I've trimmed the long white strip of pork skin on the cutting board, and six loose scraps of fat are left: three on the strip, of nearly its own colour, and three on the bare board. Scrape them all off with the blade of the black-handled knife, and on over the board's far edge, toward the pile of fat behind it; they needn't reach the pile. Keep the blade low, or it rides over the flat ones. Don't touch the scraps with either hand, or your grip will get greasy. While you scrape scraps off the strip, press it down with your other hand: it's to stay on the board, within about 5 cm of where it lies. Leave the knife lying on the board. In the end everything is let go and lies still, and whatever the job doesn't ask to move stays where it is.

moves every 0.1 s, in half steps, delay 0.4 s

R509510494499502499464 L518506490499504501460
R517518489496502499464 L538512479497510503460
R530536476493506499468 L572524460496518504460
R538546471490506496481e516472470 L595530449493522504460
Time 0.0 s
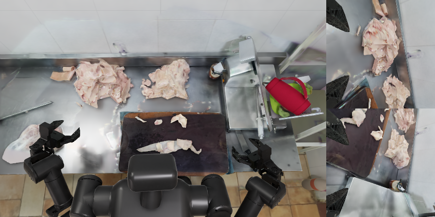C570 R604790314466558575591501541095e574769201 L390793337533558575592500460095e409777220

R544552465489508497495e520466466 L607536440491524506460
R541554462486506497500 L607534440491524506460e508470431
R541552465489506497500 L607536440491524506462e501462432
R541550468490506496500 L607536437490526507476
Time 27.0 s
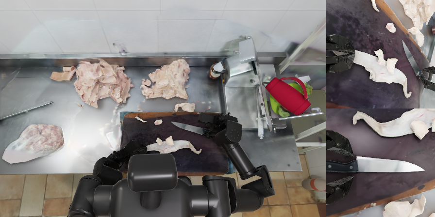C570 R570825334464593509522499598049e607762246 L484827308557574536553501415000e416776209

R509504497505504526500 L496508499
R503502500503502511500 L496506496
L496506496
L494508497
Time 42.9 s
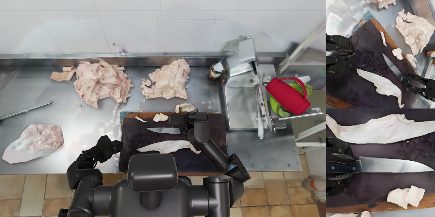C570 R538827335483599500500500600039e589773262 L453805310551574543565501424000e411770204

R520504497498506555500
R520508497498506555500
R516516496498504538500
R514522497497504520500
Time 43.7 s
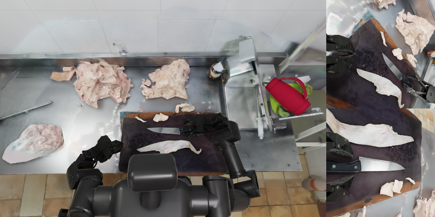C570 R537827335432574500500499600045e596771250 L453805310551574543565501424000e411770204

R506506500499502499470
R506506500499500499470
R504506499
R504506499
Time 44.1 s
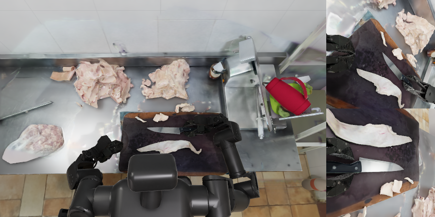C570 R537827335431573501500500600032e595772250 L453805310551574543565501424000e411770204

R504506499
R504506499
R504506499
R504506499
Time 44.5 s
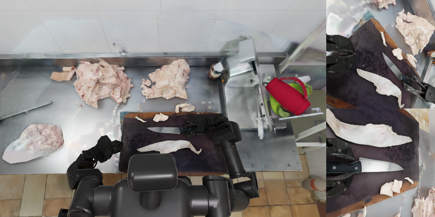C570 R537827336432573502501498600032e596772247 L453805310551574543565501424000e411770204

R504506499
R504506499
R504504499
R504506499
R504506499
R504506499
R504506499
R503490500510502499490
R503474500518502499490
R501464499537498498490
R497460503551496495490
R496474496557494492490
R494486494558494491490
R494492494555496491490
R493490496555496491490
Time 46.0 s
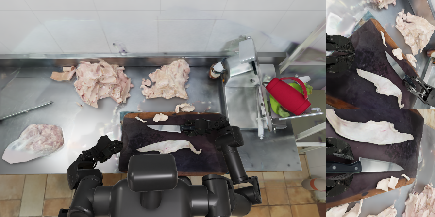C570 R538820338434572523499469595032e597770238 L453805310551574543565501424000e411770204

R492488494555494491490
R492488494555494491490
R493488499555496491490
R493490499555496491490
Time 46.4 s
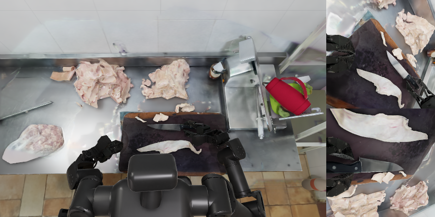C570 R537818339439561550493432573032e597768225 L453805310551574543565501424000e411770204

R492490500557496492490
R493488501557496492490
R492492500544498493490
R492494500531498497490
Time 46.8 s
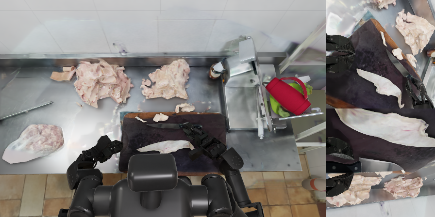C570 R536816339441543568485411543032e595767217 L453805310551574543565501424000e411770204

R494494500516498499490
R497496503
R499490504
R499490504
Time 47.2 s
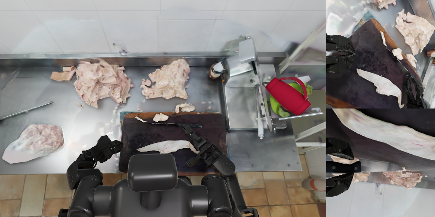C570 R535815339441521578479403510032e591768213 L453805310551574543565501424000e411770204

R499492504
R499492504
R499492504
R499494501
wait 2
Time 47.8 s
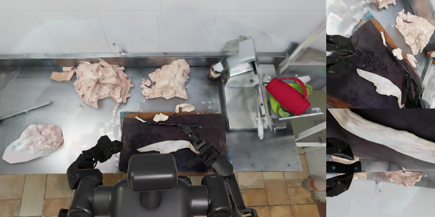C570 R535815339441521578478403509032e591768213 L453805310551574543565501424000e411770204

hold
hold
R501508510501500501490
R500514520503500503490
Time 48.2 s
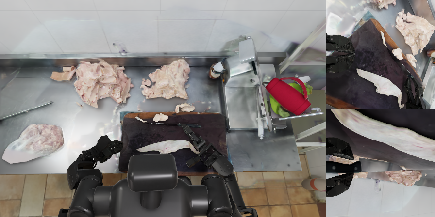C570 R535814340440520578478403509032e591769214 L453805310551574543565501424000e411770204

R497514537
R494506551501496501490
R494500562
R497498568
R495496569
R494496571501502499490
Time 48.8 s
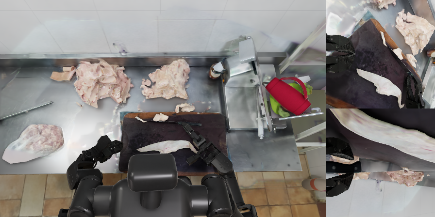C570 R535816346440519578480402508032e591771220 L453805310551574543565501424000e411770204

R494494568501506499490
R491492565500508500490
R487472532499506501490
R486450503497506500490
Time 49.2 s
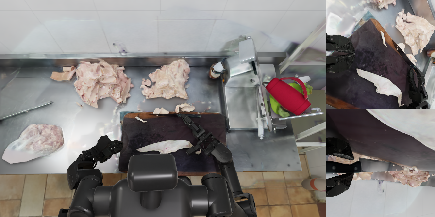C570 R535816359440519578479402507032e590774231 L453805310551574543565501424000e411770204

R466458460
R448482430
R436504409499500501490e464498415
R432506405e461492412
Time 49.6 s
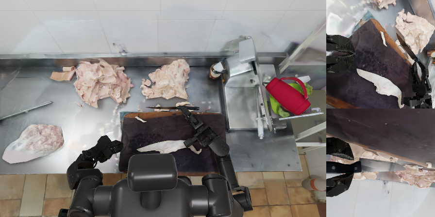C570 R532810366444520581479403509032e587776232 L453805310551574543565501424000e411770204

R432506405497502503490
R432504405
R439514420
R450526437
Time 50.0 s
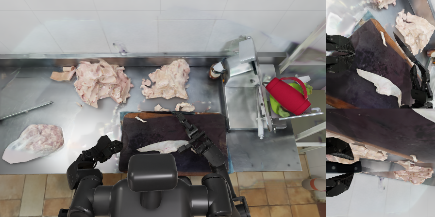C570 R522808350445520581478403509032e582775219 L453805310551574543565501424000e411770204

R469530466e502492487
R480530483e511498503
R490518493
R493506499
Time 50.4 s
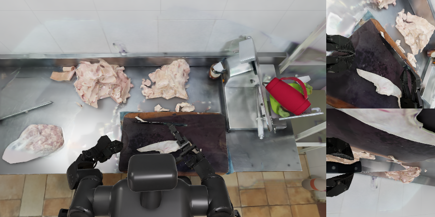C570 R511811337446520582479403509032e578773209 L453805310551574543565501424000e411770204

hold
hold
R497500497
R497500497
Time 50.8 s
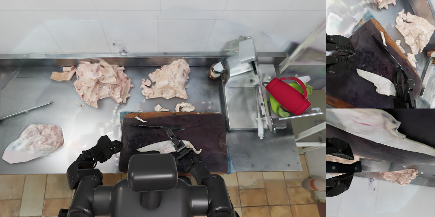C570 R510814336446520581479403510032e578772208 L453805310551574543565501424000e411770204

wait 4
R500508506503506500490
R498514513504512501490
R493516532501514501490
R492510552503514500490e481524538
R495500569504512501490e494528557
R489498572501506501490
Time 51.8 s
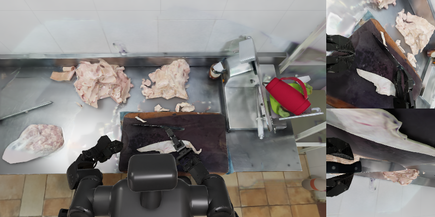C570 R510815337449519584479403509032e576774210 L453805310551574543565501424000e411770204

R494496576
R496496579501504499490
R496488574500504500490e506516567
R498480566e515512564
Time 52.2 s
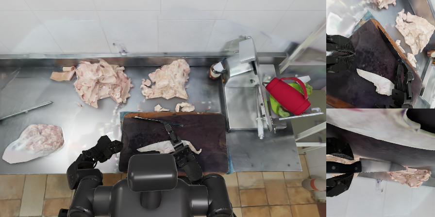C570 R509817348455518588481402510032e572778216 L453805310551574543565501424000e411770204

R515462530490500501490
R540452500482500504490
R581460474476502507490
R614486459470504507490e584456460
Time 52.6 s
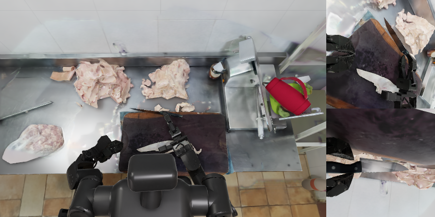C570 R508815362458518589481402511032e572781225 L453805310551574543565501424000e411770204

R631498453466506505490e589446457
R629500452466506505490
R626496452467504507490
R626498452466504505490
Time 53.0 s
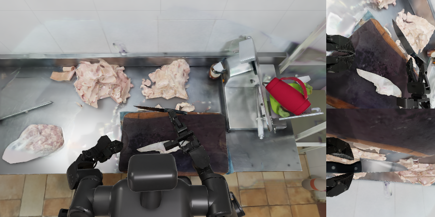C570 R522809358457532585488405529032e582776224 L453805310551574543565501424000e411770204

R606498463475504503490
R581498471482504501490
R541502482489502500490
R517500494
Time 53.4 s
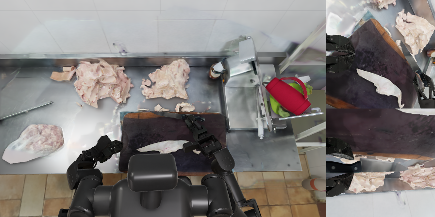C570 R548808348457550575496416554032e597765217 L453805310551574543565501424000e411770204

hold
hold
hold
R508506509511498497490
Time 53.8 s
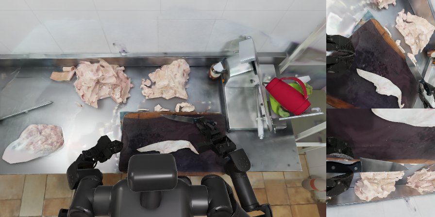C570 R556808345458555572497420559032e602760215 L453805310551574543565501424000e411770204

R515516519521498493490
R528538529530500488490
R529544538541498485490
R521536550531498489490
R511522557517498494490
R501498569514498497490
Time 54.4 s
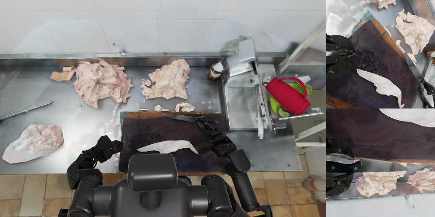C570 R559811349460546579491412546032e601761216 L453805310551574543565501424000e411770204

R499496571510498499490
R498474561501500501490
R500452551493502501490
R496448516479506507490
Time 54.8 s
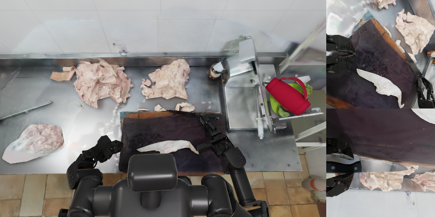C570 R562816359461534585485406531032e600765223 L453805310551574543565501424000e411770204

R494456486466510514490
R489478460456510518490
R486496449452508519490
R483508449452508519490
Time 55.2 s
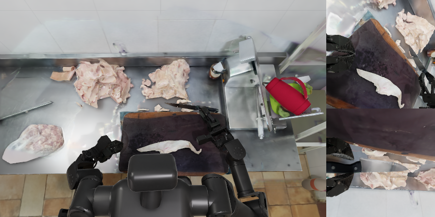C570 R562811367462540583488409539032e600767229 L453805310551574543565501424000e411770204

R483516452452506519490
R482518453452506519490
R485516456452508519490
R481516457452506519490
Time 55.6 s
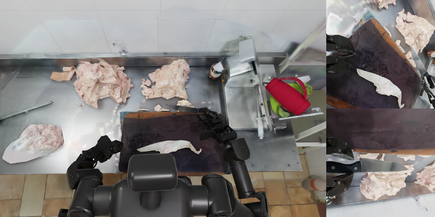C570 R560810357460562567503428569032e600767229 L453805310551574543565501424000e411770204

R478516457453506521490
R481518457450506521490
R482520456450506521490
R486512469462506515490
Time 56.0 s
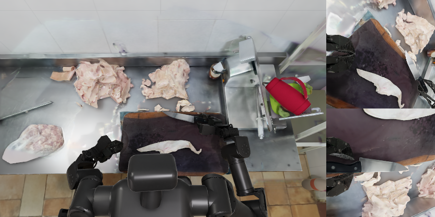C570 R557816346453577543515459590032e600768232 L453805310551574543565501424000e411770204

R490508479473504510490
R493504493489500506490
hold
hold
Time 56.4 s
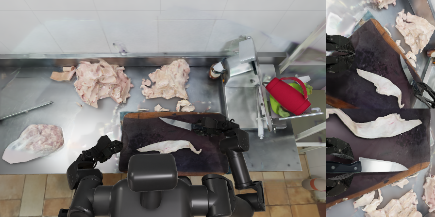C570 R554820336443580518523494597032e599770239 L453805310551574543565501424000e411770204

hold
hold
hold
hold
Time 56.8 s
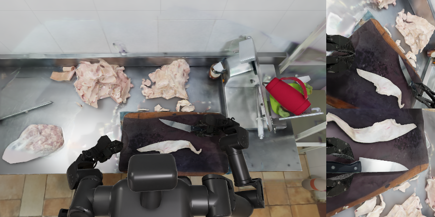C570 R553820335442580514523500597032e599770241 L453805310551574543565501424000e411770204

hold
R499516499
R499532499499500499490
R499534496
R500526497
R500512500
R501506499
hold
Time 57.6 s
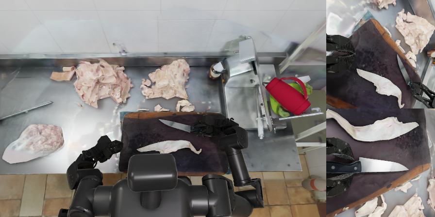C570 R553825335442580514523500597032e598770241 L453805310551574543565501424000e411770204

hold
hold
R500500500500500500528
R500500500500500500528
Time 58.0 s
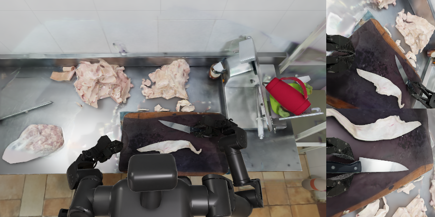C570 R553826335442580514523500597032e598771241 L453805310551574543565501424000e411770204

R500500500500500500525
R500500500500500500512
R501500499
R501500499
R501500499
R500500500
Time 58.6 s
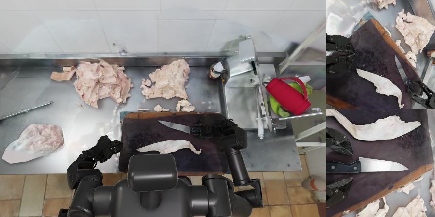C570 R553826335442580514523500597057e598771241 L453805310551574543565501424000e411770204

R500490500
R500480500
R507458504
R513442504
R531420514
R545408520
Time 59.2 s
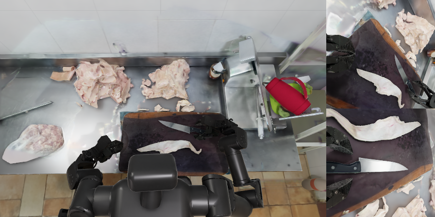C570 R552824335442580514523500597058e598770241 L453805310551574543565501424000e411770204

R559400529
R562398529e556444532
R549418524e555442525
R544442519
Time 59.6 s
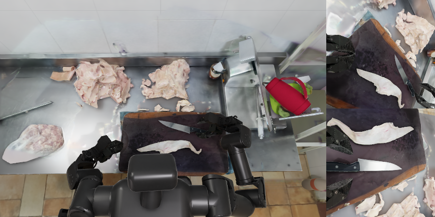C570 R557811336441580512522501597058e603766243 L453805310551574543565501424000e411770204

R520472509
R508488506
hold
hold
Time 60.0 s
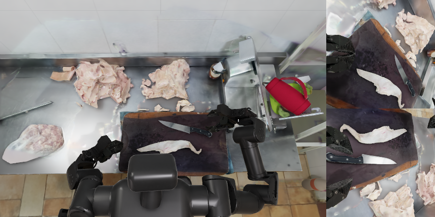C570 R566795340442580513522500597058e610759248 L453805310551574543565501424000e411770204

hold
hold
hold
hold
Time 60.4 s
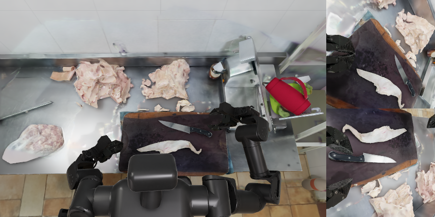C570 R567794341442580514523500597058e611758248 L453805310551574543565501424000e411770204

hold
hold
hold
hold
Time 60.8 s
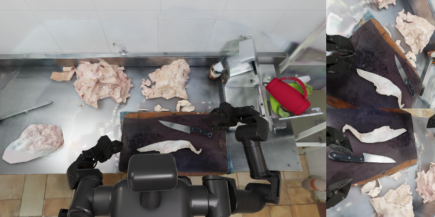C570 R568793341442580514523500597058e611758249 L453805310551574543565501424000e411770204

hold
hold
hold
hold
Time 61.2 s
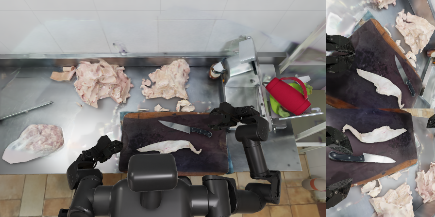C570 R568793341442580514523500597058e611758249 L453805310551574543565501424000e411770204

hold
hold
hold
hold
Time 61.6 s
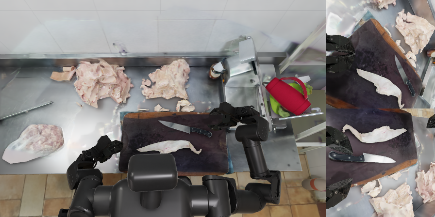C570 R568793341442580514523500597058e611758249 L453805310551574543565501424000e411770204

done
